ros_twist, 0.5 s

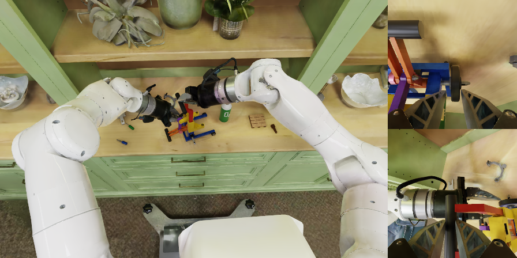R 530 73 220, 28 76 -59, 20 -64 -74, 15. L 584 95 63, 19 -63 -75, 95 30 -1, 19. Camera 85 53 809, 50 -2 -87, -5 -100 0

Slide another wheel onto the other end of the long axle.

right_twist: {linear: {x: 0.000, y: 0.000, z: 0.000}, angular: {x: 0.00, y: 0.00, z: 0.00}}
right_gripper: {position: 0.000}
left_twist: {linear: {x: -0.008, y: 0.026, z: 0.032}, angular: {x: 0.00, y: 0.00, z: 0.00}}
left_gripper: {position: 0.019}
